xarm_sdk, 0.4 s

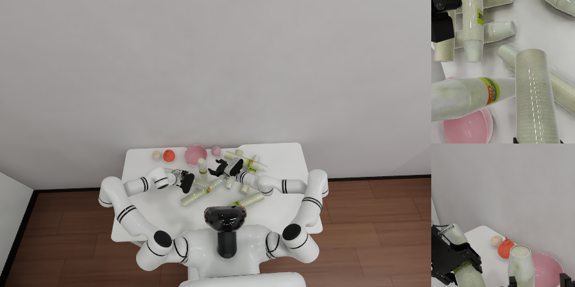R 429 31 284, 57 67 -47, 76 -65 -1, 59. L 404 196 191, 38 -20 -90, -80 41 -43, 47. Camera -124 31 1406, 52 -1 -85, -5 -100 -2
right.set_servo_cartesian([428.6, 31.5, 283.9, -178.3, -61.9, 47.8])
right.set_gripper_position(834)
left.set_servo_cartesian([404.4, 196.2, 191.0, -154.5, 0.0, -117.0])
left.set_gripper_position(663)

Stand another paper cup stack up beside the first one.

right.set_servo_cartesian([429.2, 27.9, 283.3, -177.6, -61.6, 46.7])
right.set_gripper_position(850)
left.set_servo_cartesian([425.4, 234.3, 183.4, -149.5, 10.8, -128.3])
left.set_gripper_position(564)
